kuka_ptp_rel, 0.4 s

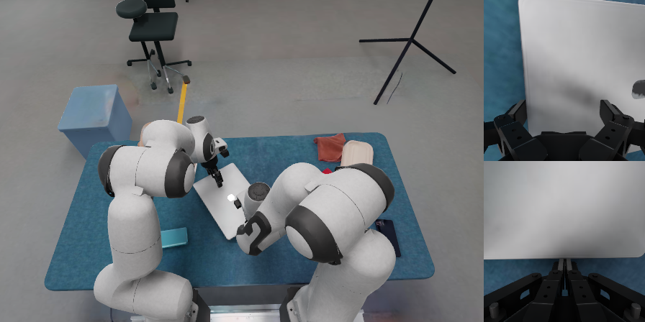R joints 65 2 -29 -168 2 173 -43, 287 -51 57, 6 3 -100, 52 -85 0, 1. L joints -12 27 0 -121 -15 136 13, 510 112 53, -22 -14 -97, -82 -51 26, 85. Camera -157 -23 1164, 57 1 -82, -2 -100 -2

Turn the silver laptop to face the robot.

R: PTP_REL {A1 -9.12, A2 4.43, A3 6.97, A4 6.99, A5 14.42, A6 -3.50, A7 -33.84}
R: GRIP(0.0)
L: PTP_REL {A1 2.96, A2 -3.68, A3 2.57, A4 -6.78, A5 -6.27, A6 4.53, A7 -6.32}
